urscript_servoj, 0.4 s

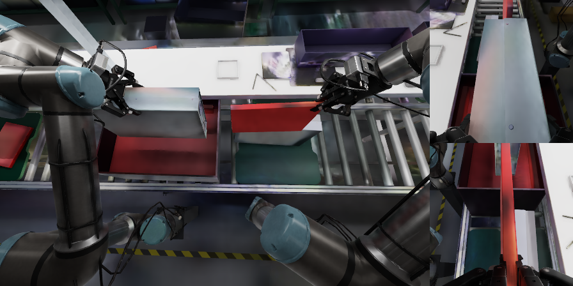R joints 58 -93 59 -44 -68 57, 421 -286 553, 2 42 -91, 100 -2 2, 13. L joints 88 -91 65 -64 -125 -91, 443 266 553, -3 -57 -82, -100 2 2, 86. Camera 152 -4 1039, 29 6 -95, 2 -100 -5
servoj([1.0187, -1.6198, 1.0350, -0.7708, -1.1942, 0.9928]) # right
rq_move(216) # right
servoj([1.5351, -1.5880, 1.1361, -1.1137, -2.1764, -1.5860]) # left
rq_move(5) # left

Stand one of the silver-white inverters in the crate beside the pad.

rq_move(255) # right
servoj([1.5333, -1.6156, 1.2491, -1.2160, -2.1810, -1.5891]) # left
rq_move(122) # left
